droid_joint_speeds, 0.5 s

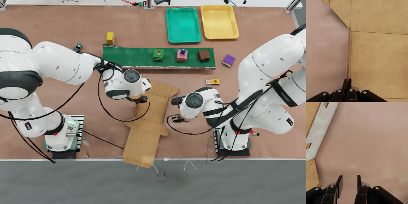R joints -48 19 128 -167 -31 149 97, 10 -202 104, 0 -3 -100, 21 -98 3, 30. L joints -58 11 -15 -142 5 153 -65, 133 67 81, 0 -1 -100, -20 -98 1, 4. Camera -224 -12 1124, 33 -2 -95, -1 -100 1

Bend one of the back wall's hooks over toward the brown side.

[-0.04, 0.01, 0.02, -0.04, -0.06, 0.02, 0.23, 0.66, -0.03, -0.03, 0.01, -0.05, -0.03, 0.04, -0.26, 1.00]
